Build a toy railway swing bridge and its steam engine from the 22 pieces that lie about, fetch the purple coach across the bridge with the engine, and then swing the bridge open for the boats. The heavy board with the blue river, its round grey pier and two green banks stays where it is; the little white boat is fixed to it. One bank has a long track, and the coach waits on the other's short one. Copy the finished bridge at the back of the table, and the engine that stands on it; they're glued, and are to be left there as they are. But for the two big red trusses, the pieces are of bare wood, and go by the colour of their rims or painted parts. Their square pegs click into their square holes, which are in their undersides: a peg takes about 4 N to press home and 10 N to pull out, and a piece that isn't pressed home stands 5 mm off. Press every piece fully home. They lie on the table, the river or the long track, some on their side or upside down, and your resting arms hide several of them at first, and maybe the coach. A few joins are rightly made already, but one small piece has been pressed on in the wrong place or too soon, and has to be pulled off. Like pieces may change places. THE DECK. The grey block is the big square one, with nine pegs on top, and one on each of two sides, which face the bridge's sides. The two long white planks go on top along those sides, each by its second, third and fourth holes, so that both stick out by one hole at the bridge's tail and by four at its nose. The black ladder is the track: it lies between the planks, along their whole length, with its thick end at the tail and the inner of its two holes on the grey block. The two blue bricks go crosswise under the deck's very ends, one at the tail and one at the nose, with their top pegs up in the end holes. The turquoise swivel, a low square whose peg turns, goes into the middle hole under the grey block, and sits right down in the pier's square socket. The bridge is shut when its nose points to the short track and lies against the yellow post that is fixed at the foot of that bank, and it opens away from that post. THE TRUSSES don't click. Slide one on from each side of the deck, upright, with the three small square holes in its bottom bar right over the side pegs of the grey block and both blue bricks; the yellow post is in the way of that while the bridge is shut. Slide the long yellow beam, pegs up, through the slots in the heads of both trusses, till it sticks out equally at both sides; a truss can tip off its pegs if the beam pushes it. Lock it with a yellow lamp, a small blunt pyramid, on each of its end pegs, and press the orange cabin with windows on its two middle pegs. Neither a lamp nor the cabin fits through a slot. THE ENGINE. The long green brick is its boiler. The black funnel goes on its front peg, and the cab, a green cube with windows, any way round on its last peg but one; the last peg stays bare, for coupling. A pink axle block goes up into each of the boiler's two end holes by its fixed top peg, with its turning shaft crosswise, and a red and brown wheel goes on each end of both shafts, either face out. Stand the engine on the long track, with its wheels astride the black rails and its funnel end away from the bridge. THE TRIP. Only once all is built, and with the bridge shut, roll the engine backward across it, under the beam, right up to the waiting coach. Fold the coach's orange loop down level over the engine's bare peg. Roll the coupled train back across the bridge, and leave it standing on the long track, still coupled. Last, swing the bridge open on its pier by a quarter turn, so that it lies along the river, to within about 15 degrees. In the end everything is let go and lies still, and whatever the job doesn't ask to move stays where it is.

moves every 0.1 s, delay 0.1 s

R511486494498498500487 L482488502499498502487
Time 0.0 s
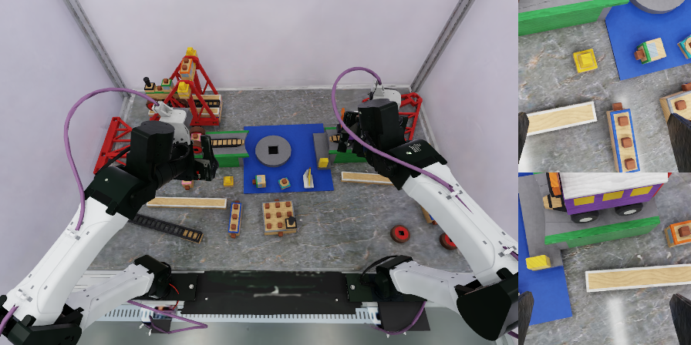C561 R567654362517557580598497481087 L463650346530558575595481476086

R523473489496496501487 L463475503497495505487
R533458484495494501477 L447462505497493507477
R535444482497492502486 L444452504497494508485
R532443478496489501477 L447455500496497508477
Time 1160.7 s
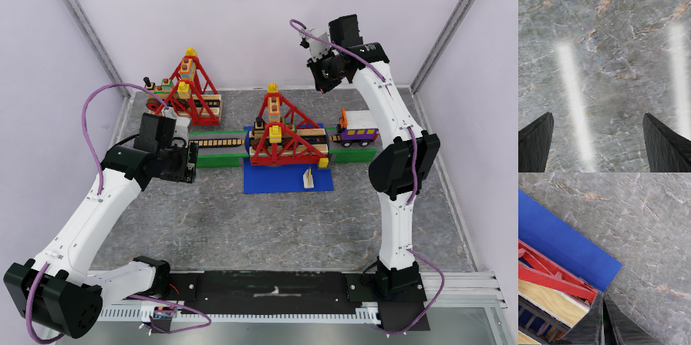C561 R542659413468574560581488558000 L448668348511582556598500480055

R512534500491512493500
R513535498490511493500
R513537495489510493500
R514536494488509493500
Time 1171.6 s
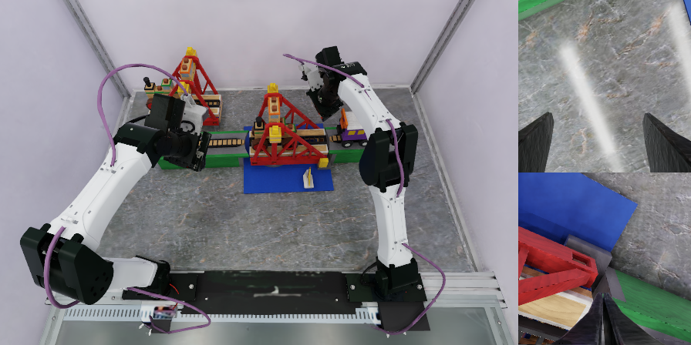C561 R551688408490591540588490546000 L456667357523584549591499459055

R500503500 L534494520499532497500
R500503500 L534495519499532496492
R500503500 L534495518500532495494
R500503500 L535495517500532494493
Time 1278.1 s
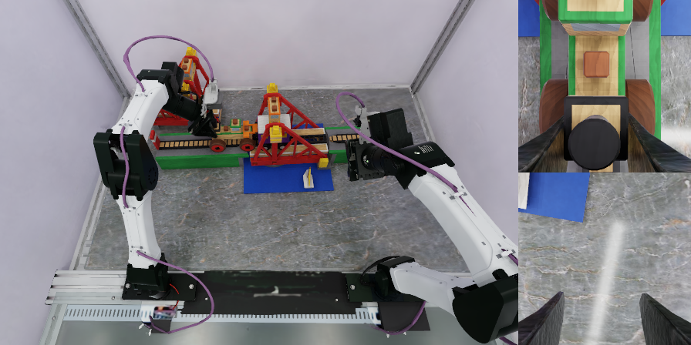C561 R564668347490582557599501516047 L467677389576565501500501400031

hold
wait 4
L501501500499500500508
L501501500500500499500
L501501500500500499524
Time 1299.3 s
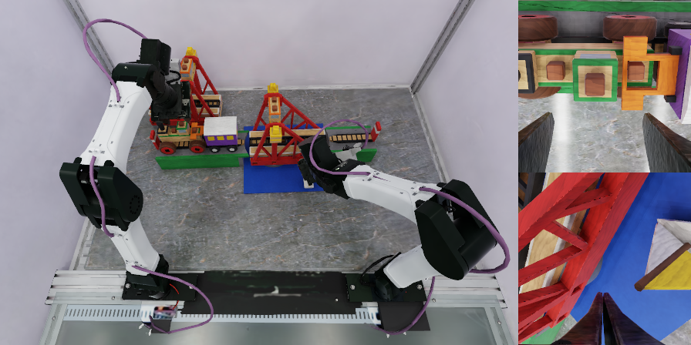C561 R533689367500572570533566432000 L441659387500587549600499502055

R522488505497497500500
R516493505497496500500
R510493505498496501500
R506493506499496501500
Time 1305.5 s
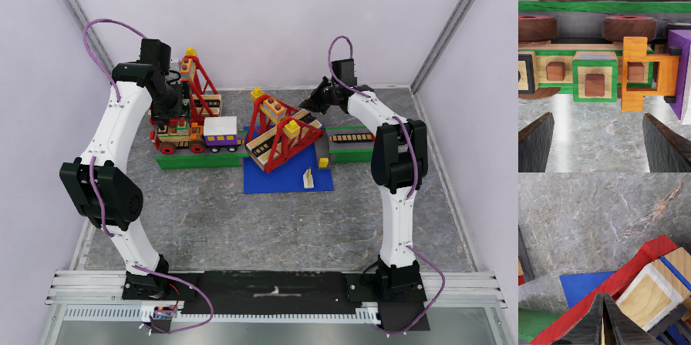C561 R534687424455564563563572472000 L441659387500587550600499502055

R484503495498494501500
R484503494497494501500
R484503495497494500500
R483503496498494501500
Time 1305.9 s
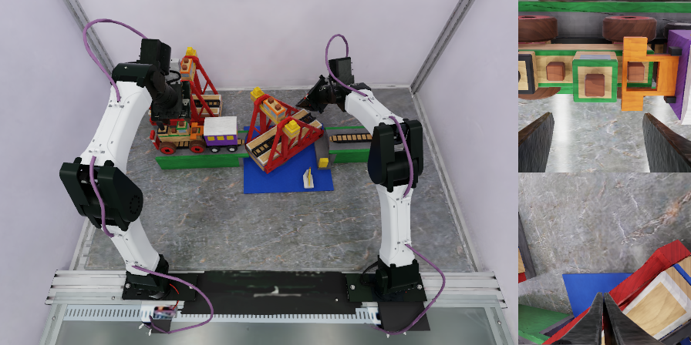C561 R532687426453563561564572474000 L441659387500587550600499502055

R482503496498493501500
R484504493497494501500
R487503493497495500500
R489503491497496500500
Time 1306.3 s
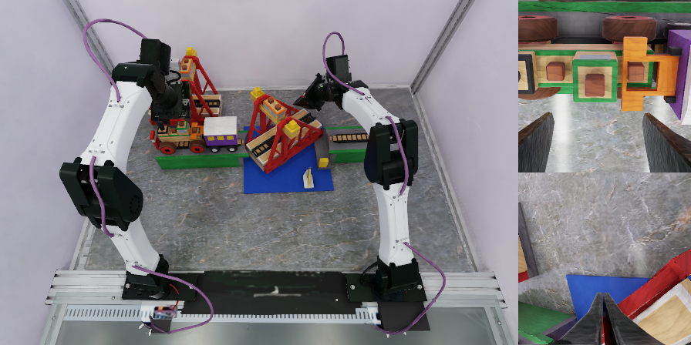C561 R529687427451563560565573477000 L441659387500587550600499502055

R490503491498497500500
R490503492498497501500
R490503492498497501500
R491503493498497501500
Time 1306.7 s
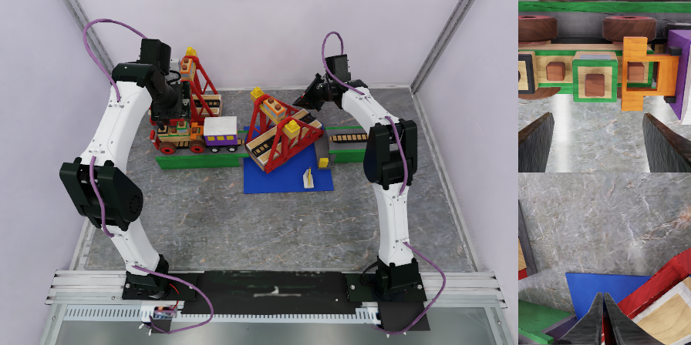C561 R529687426450564559565572477000 L441659387500587550600499502055

R494503494
R498503496
R499503496
R499503496
R499503496
R499503496
R499503497
R499503496
R499503497
R499503497
R500503497
R499503497
R500503497
R499503497
R499503497
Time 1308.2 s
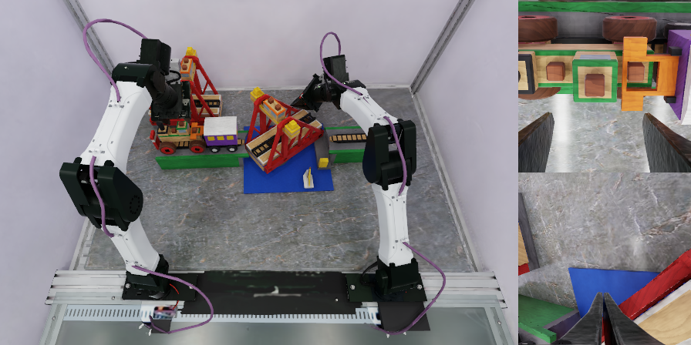C561 R527687426449563558565573478000 L441659387500587550600499502055

R499503497
R500503497
R502499499
R504495501499501500500
R506492503
R508489506500501499500
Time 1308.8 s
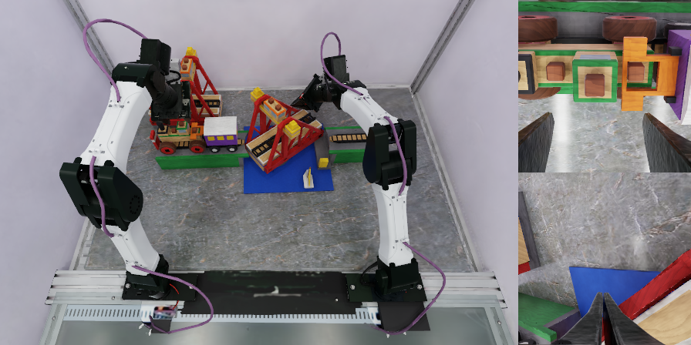C561 R527687425448563558565573478000 L441659387500587550600499502055

R514485502501503499500
R519483499502505498500
R527483489502509497500
R534481477501512495500
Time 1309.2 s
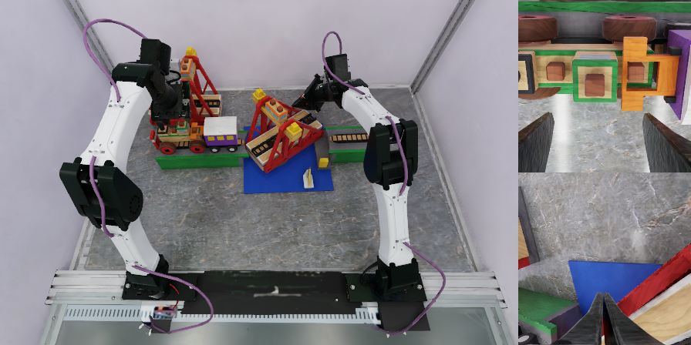C561 R529686424448564557565573477000 L441659387500587550600499502055

R529481481501511495500
R524481479501511496500
R521480480502511496500
R520480486504511496500
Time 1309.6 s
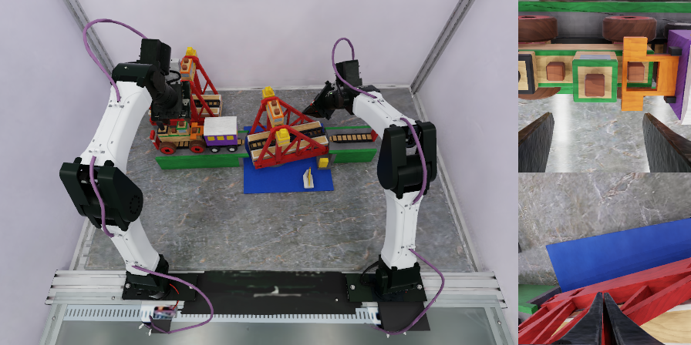C561 R537686415455569557566568469000 L441659387500587550600499502055

R522479481503512496500
R524478482504513496500
R522481484503512496500
R524483477500513496500
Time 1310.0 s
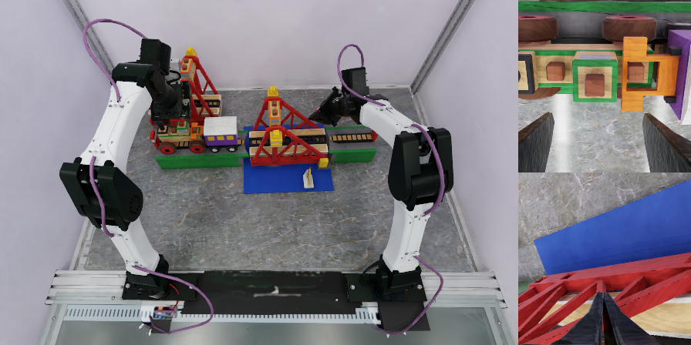C561 R542684407462570560567566465000 L441659387500587550600499502055

R526486476501514496500
R524480488505514496500
R517473492509515495500
R508471496512516495500
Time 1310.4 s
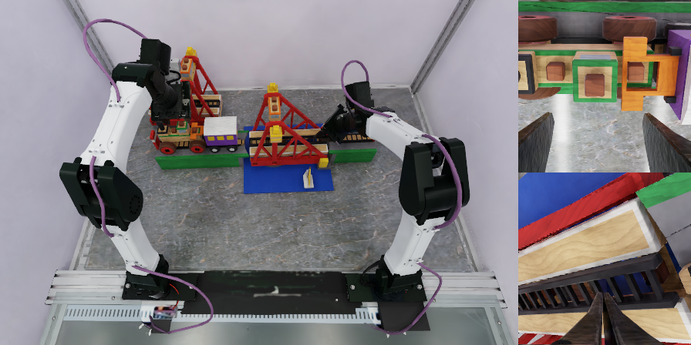C561 R545688392466578553567559455000 L441659387500587550600499502055

R499480490511517494500
R492484490511517494500
R491485498513518495500
R488491495510517497500
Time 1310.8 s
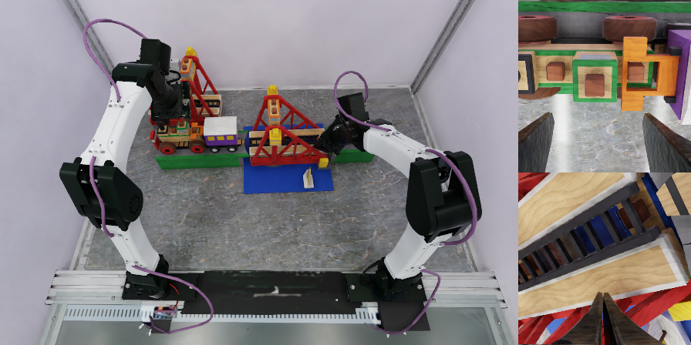C561 R543689383476579556568555451000 L441659387500587550600499502055

R483502492507514499500
R477511488503511500500
R476512488500506502500
R475519491497502504500
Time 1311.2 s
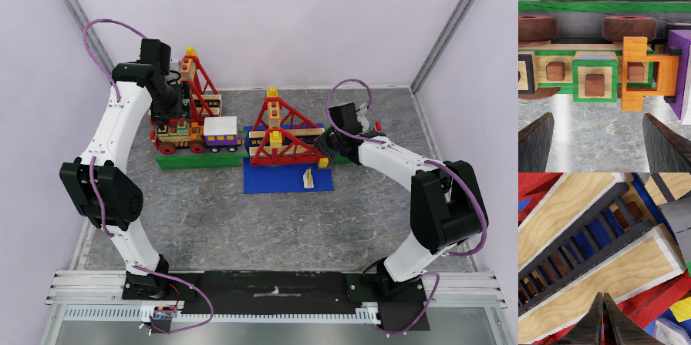C561 R544688383491573567564556447000 L441659387500587550600499502055

R474526493495499505500
R475526492494497505500
R476530494493496504500
R477532493492495504500
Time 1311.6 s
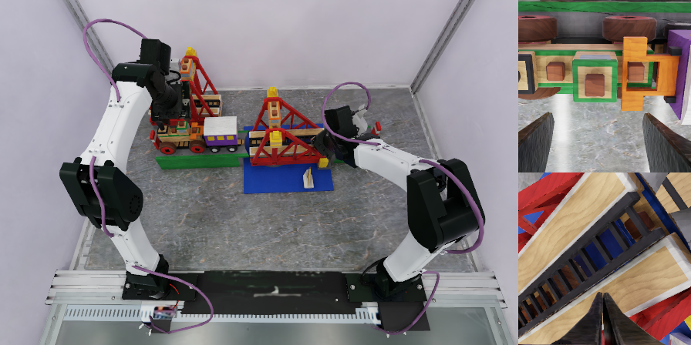C561 R543689386494570571561559447000 L441659387500587550600499502055

R478534493491495503500
R478532490490495503500
R479532489490495503500
R480533488489495503500
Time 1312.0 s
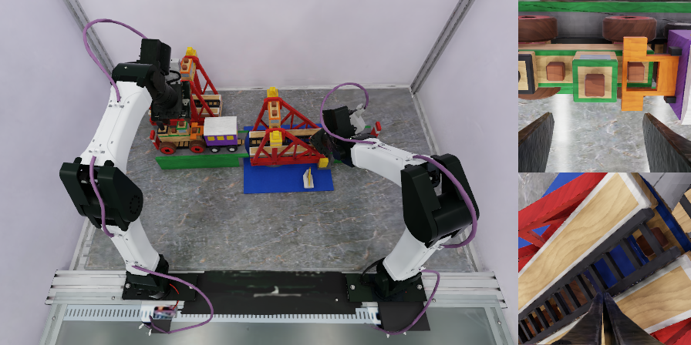C561 R542690389493568573560561448000 L441659387500587550600499502055

R480535488489495503500
R480538490488495502500
R479540491489495503500
R479539491489495503500
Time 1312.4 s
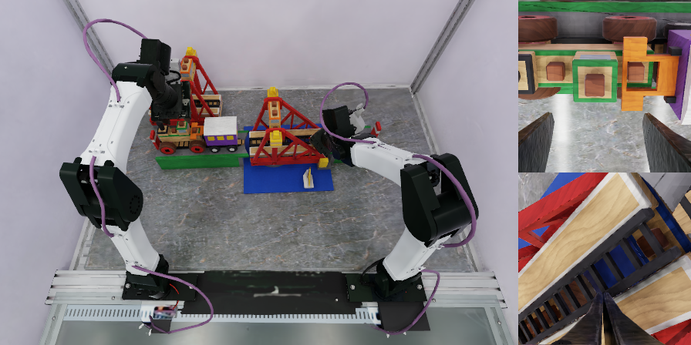C561 R542690389494569572560560448000 L441659387500587550600499502055

R479538491490495503500
R479536491490495503500
R479536491490495503500
R479535491490495503500
R479535491491495504500
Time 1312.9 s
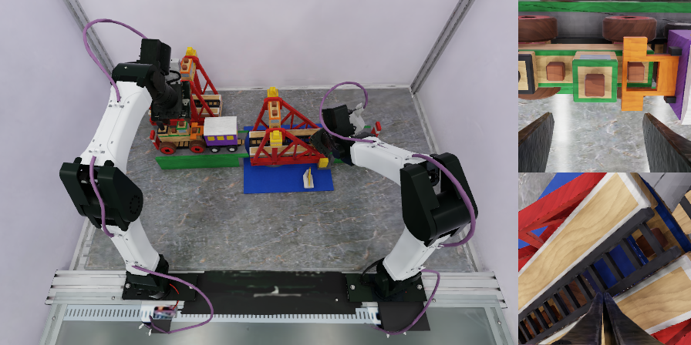C561 R542690389494569572561560447000 L441659387500587550600499502055

R479535492491495504500
R479536491491495504500
R479536491491495503500
R479535491491495504500
R482531493492496503500
R484526494493496503500
R487522495494497502500
R489519497495498502500
R492514498496498501500
R494509499498499501500
R497504501499499501500
R499500502500500500500
R501496502
R503493503501501500500
R505491503
R506489503
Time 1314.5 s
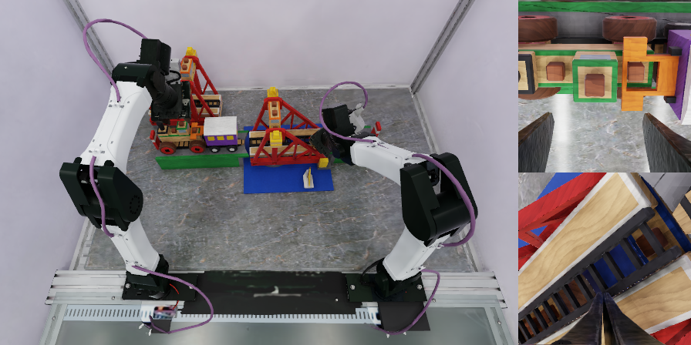C561 R542690389493570571561560448000 L441659387500587550600499502055

R508487503
R510485504
R512479504
R513473505502502499500
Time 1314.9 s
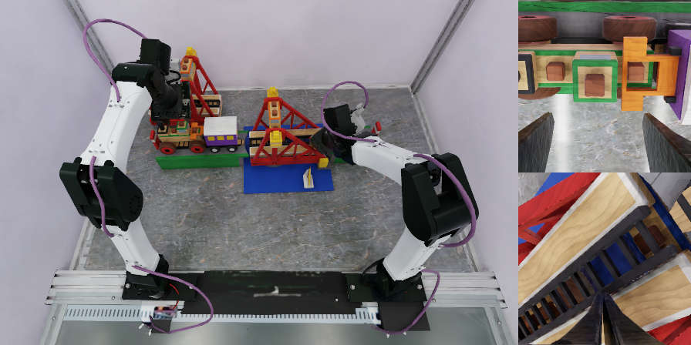C561 R542690388492571570561559447000 L441659387500587550600499502055

R514466507503502499500
R514460510505503499500
R515454513507504499500
R515450516509504500500
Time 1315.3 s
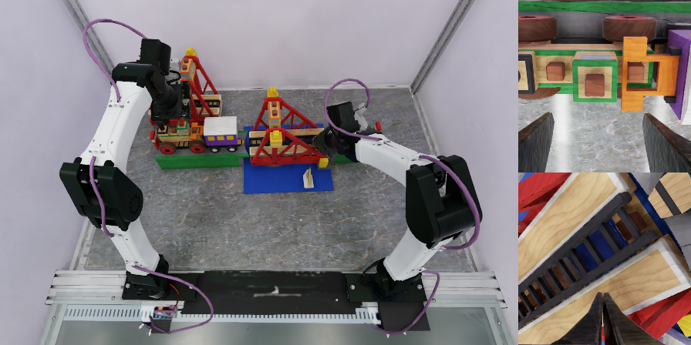C561 R543690385491575565563555445000 L441659387500587550600499502055

R514452519511505500500
R513456522512506500500
R513461524513506500500
R512462525513506500500
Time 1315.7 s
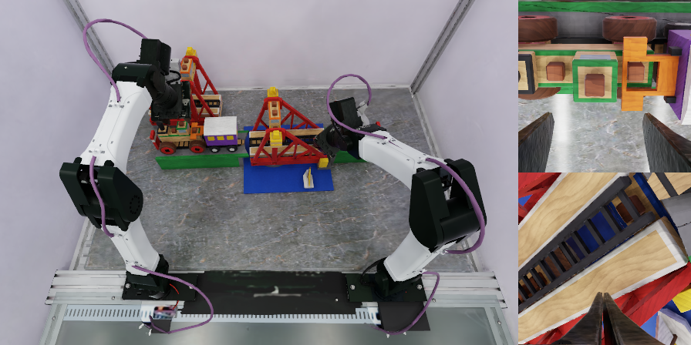C561 R543687383489577562564553445000 L441659387500587550600499502055

R512461526514507500500
R512461527514507500500
R511464525514507500500
R509473519511506499500
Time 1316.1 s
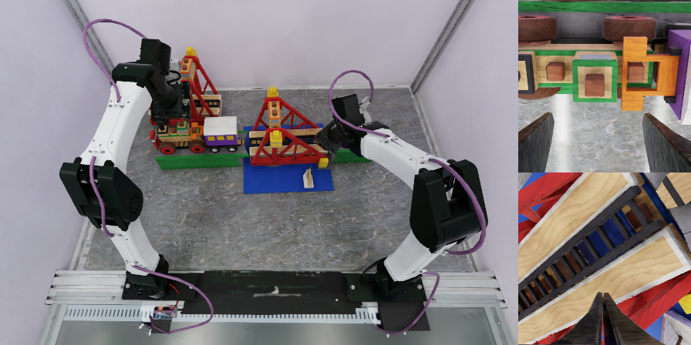C561 R544683385490575565563556446000 L441659387500587550600499502055

R506486512507504499500
R503497506503502499500
R501502503
R500504501
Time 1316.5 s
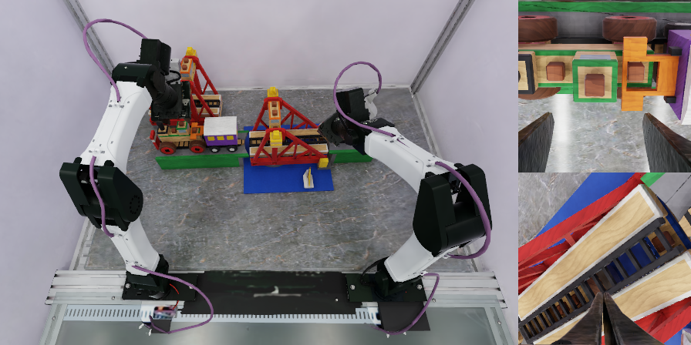C561 R546677389493569572561560449000 L441659387500587550600499502055

R500505499
R499505499
R499505499
R499505499
R500505499
R500505499
R499505499
R499505498
R499505498
R499504498
R499504498
R499504498
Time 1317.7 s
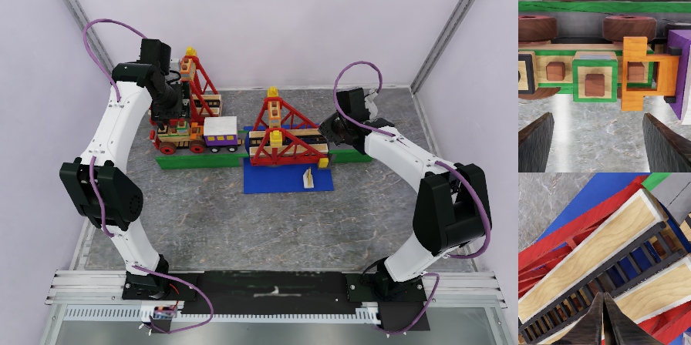C561 R547677390493569572561560449000 L441659387500587550600499502055

R499503498
R499502498
R499502498
R501492489501497501500
R503482480503494502500
R503471470505491502500
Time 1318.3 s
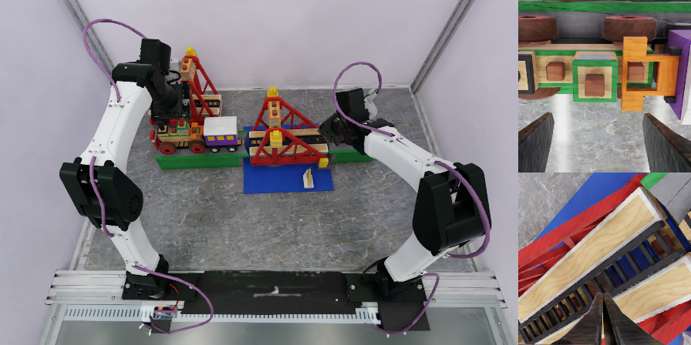C561 R546678389492569572561560448000 L441659387500587550600499502055

R503457466509490503500
R495454463510490503500
R488463459509490503500
R486479464505491501500
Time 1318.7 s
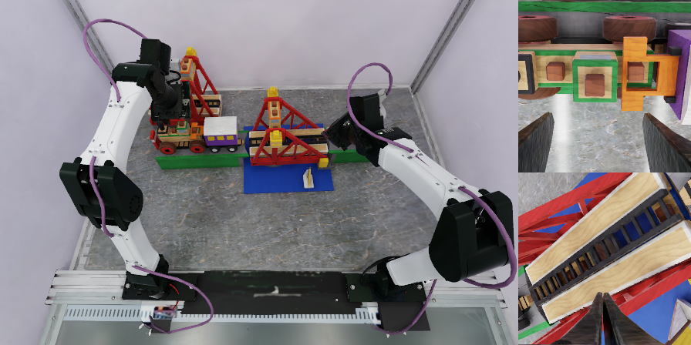C561 R547667380485563576563566458000 L441659387500587550600499502055

R481486462503491501500
R479486461503491501500
R482486464503492501500
R479483464504492502500
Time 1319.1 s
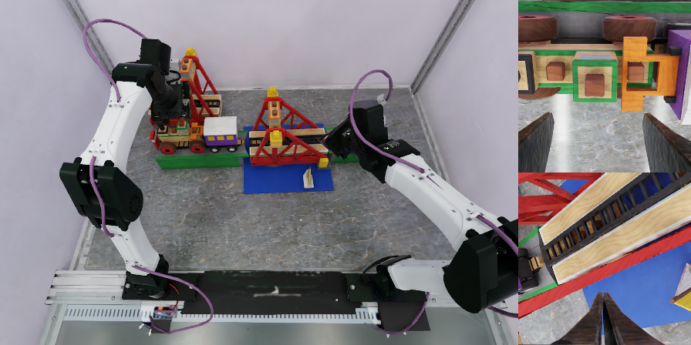C561 R542663370477560577565568466000 L441659387500587550600499502055

R476484467505493502500
R479490472503494501500
R474494476503495502500
R472495481504497502500
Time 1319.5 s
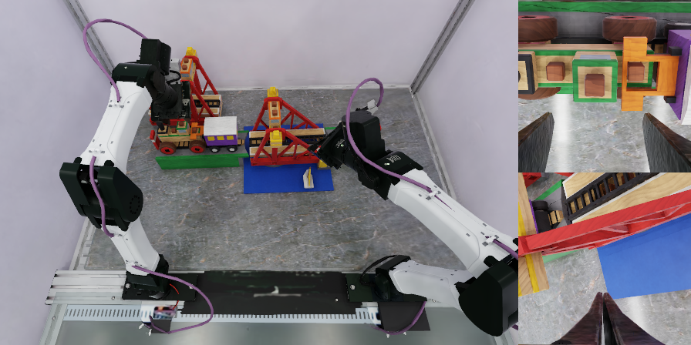C561 R533658360468556577567571477000 L441659387500587550600499502055

R477497486504498502500
R473493488506498503500
R474490493507499505500
R477489495507500505500
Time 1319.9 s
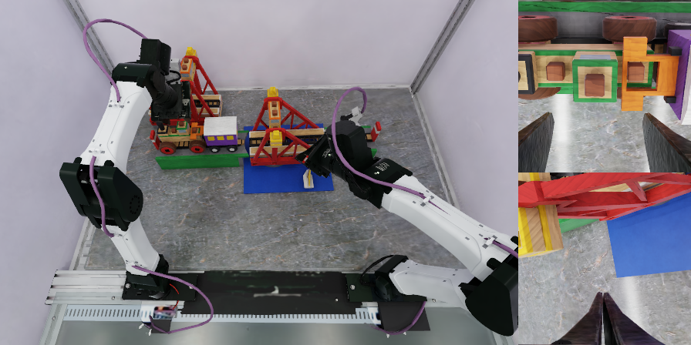C561 R524659354462555575568571482000 L441659387500587550600499502055

R475493499506499504500
R479496505505500504500
R482498508504501503500
R485497510504501503500
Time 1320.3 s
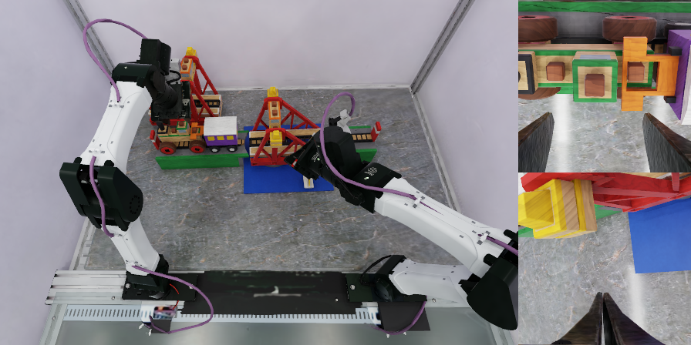C561 R517659353458551575568573488000 L441659387500587550600499502055

R489493512504502503500
R491492513504502503500
R493489511504502503500
R493486511505502504500
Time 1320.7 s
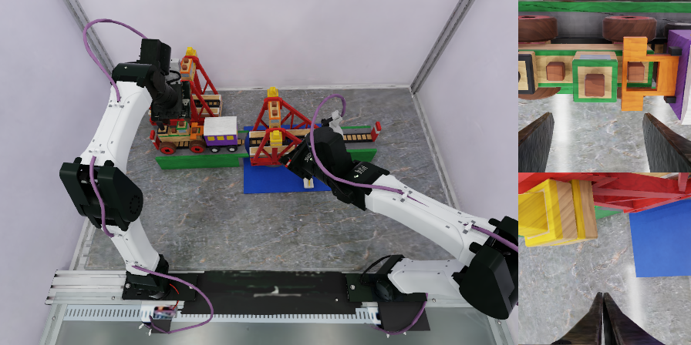C561 R514662355458552574568572488000 L441659387500587550600499502055

R493484512505502504500
R492484514505502504500
R491485514505501504500
R492484513505501504500
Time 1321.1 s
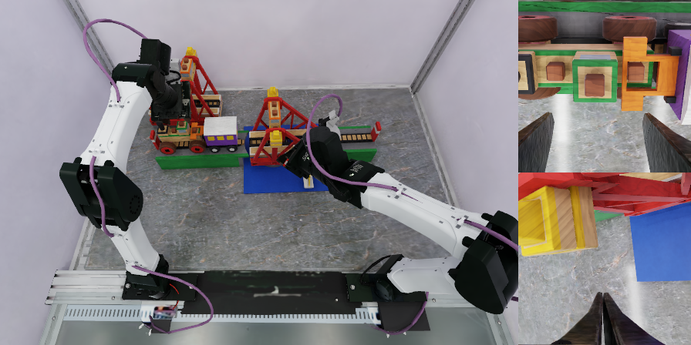C561 R513663356458552574568572488000 L441659387500587550600499502055

R494482510505501504500
R495481508505501504500
R495480507505501504500
R496481506505501504500
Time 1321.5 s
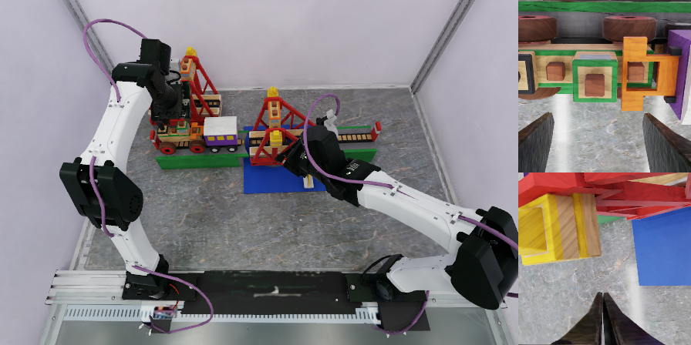C561 R512664357458552574568572488000 L441659387500587550600499502055

R496482506505501504500
R497484506504501503500
R498489504503501502500
R500494502
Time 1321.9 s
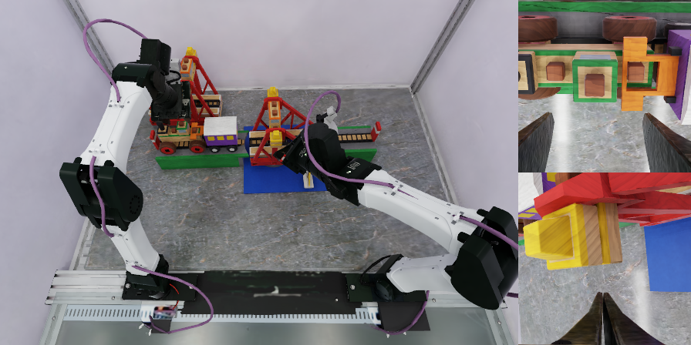C561 R510660358457548576566574490000 L441659387500587550600499502055

hold
R502501500
R502501500
hold
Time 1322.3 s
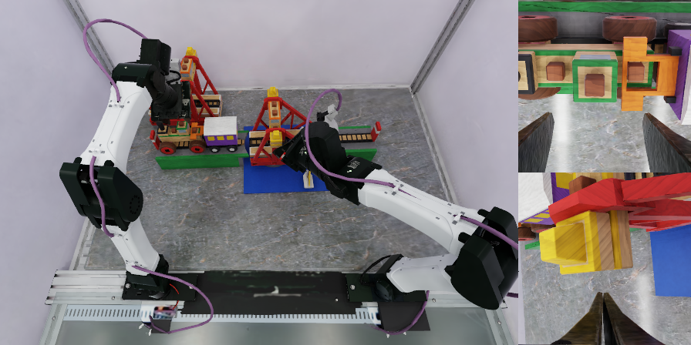C561 R510659359457547577565575491000 L441659387500587550600499502055

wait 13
R500500503
R500500507
R500499509
R499499511
R497500510
R495503509
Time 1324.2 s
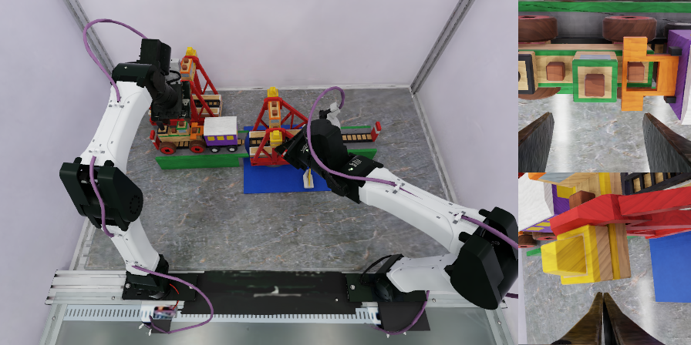C561 R512658361458546578565575490000 L441659387500587550600499502055

R495504508
R495503508499497499500
R495501508500497500500
R495501508500497500500
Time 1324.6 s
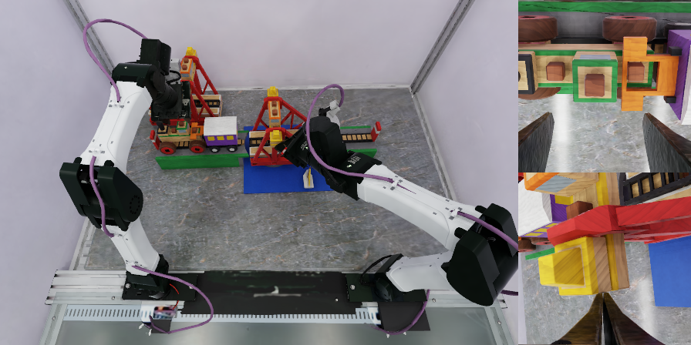C561 R512658363459547578565575489000 L441659387500587550600499502055

R495502508500497499500
R494501509500497499500
R494501508500497500500
R494501506
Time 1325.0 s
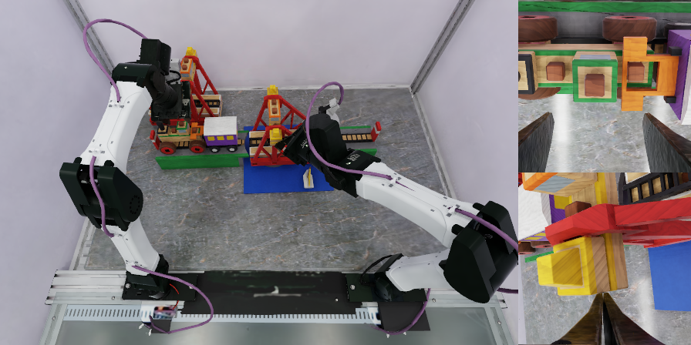C561 R512659364459547578565575489000 L441659387500587550600499502055

R495501504
R494501503
R494501504
R494501504
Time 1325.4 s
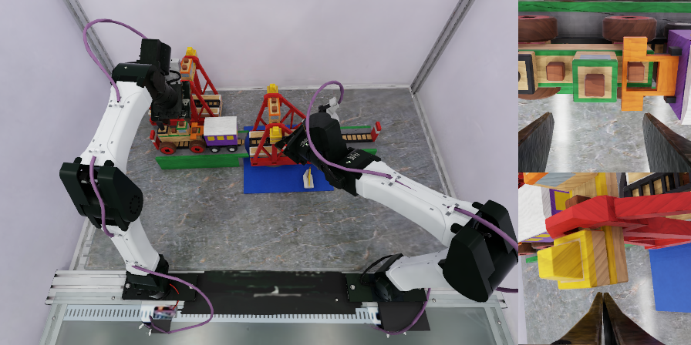C561 R512659365458547578565575489000 L441659387500587550600499502055

R495501503
R497500502
R498497501
R499497502
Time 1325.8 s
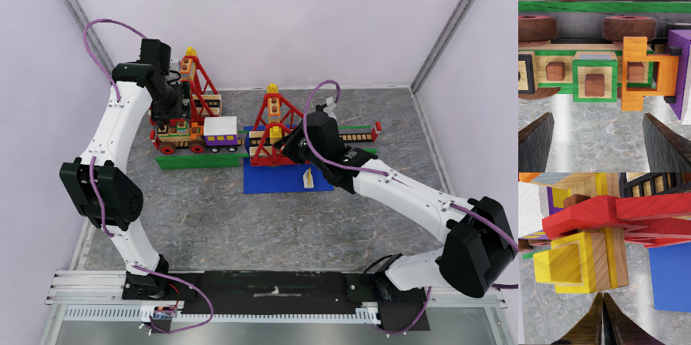C561 R511660365457548576566575490000 L441659387500587550600499502055

R499497502
hold
hold
hold
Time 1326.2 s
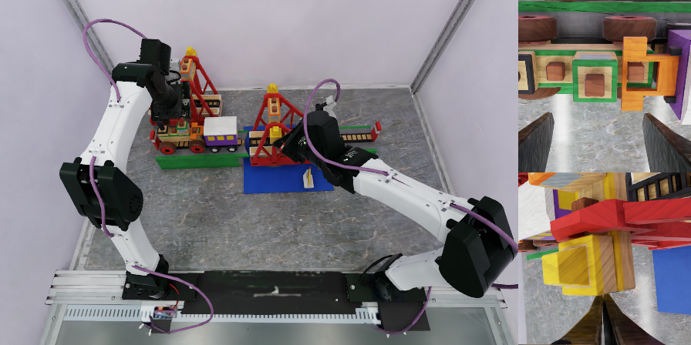C561 R510659366456547577565575491000 L441659387500587550600499502055

hold
R500500494
R499500489
R505504485499502500500
R513507483497505500500
R528514486494511501500
R539521491492516501500
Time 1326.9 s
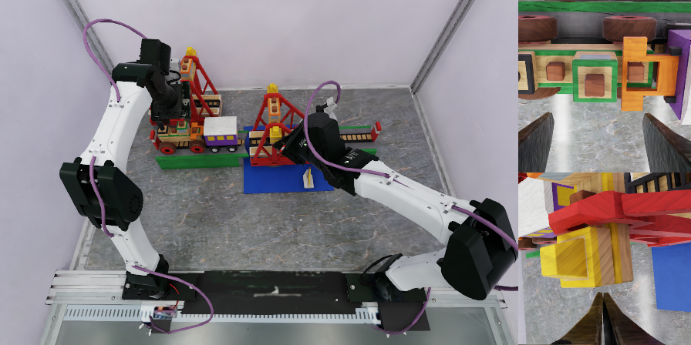C561 R511659364457547577565575491000 L441659387500587550600499502055

R535522494492515500500
R540528497490517500500
R543530498489518500500
R536526496490515500500
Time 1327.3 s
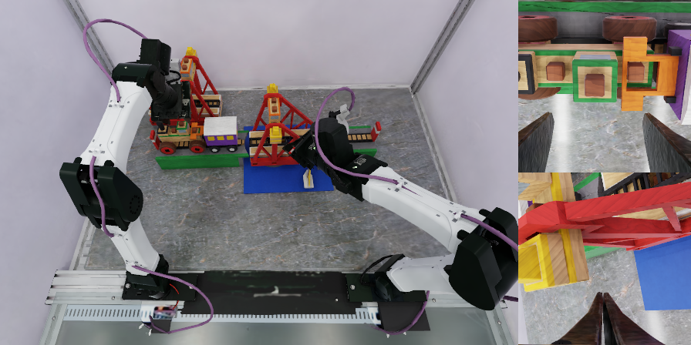C561 R519662364465550579562576480000 L441659387500587550600499502055

R536528497491515500500
R533530497491515500500
R535538499490516500500
R535539502490517500500
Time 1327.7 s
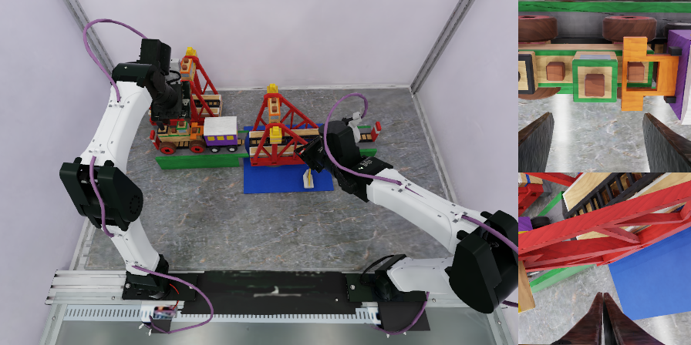C561 R527668365474555579558574467000 L441659387500587550600499502055

R532540503491516500500
R528541503491516500500
R522535501493513500500
R519530502494511500500
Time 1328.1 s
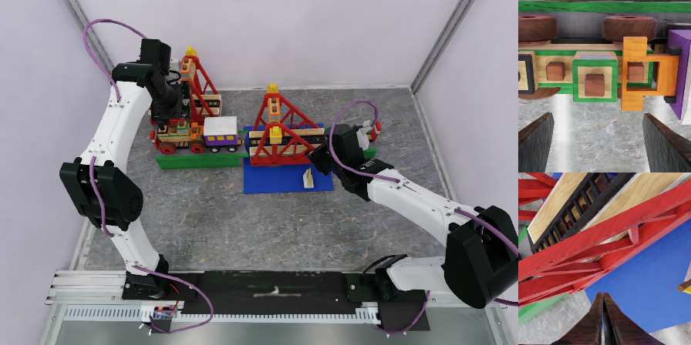C561 R535677368484561578553572455000 L441659387500587550600499502055

R516526503496509500500
R515525503496508500500
R512525502496507499500
R509522502496505499500
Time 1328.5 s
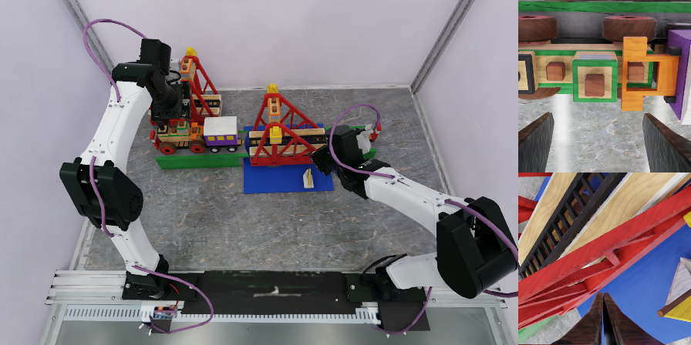C561 R538681370488562577550571451000 L441659387500587550600499502055

R507520502497505499500
R508516500497504499500
R506514500498504499500
R506513501498504500500
